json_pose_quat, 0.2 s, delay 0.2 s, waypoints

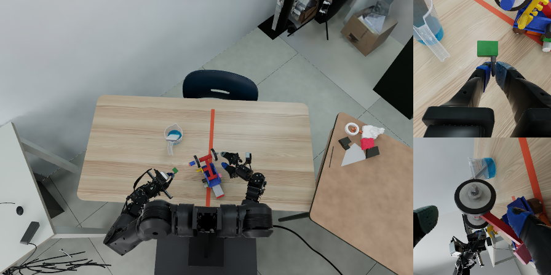R 292 -69 129, 58 77 -26, -28 -10 -95, 82. L 214 171 112, 63 -60 -51, -72 -69 -8, 4. Camera -41 -6 1324, 35 1 -94, 2 -100 -1
{"right": {"position": [0.292, -0.069, 0.129], "rotation": [0.592, -0.727, 0.314, -0.145], "gripper": 0.082}, "left": {"position": [0.214, 0.171, 0.112], "rotation": [0.162, 0.789, -0.360, 0.470], "gripper": 0.004}}

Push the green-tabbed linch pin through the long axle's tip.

{"right": {"position": [0.292, -0.068, 0.129], "rotation": [0.592, -0.729, 0.312, -0.144], "gripper": 0.083}, "left": {"position": [0.209, 0.143, 0.132], "rotation": [0.190, 0.743, -0.425, 0.481], "gripper": 0.000}}
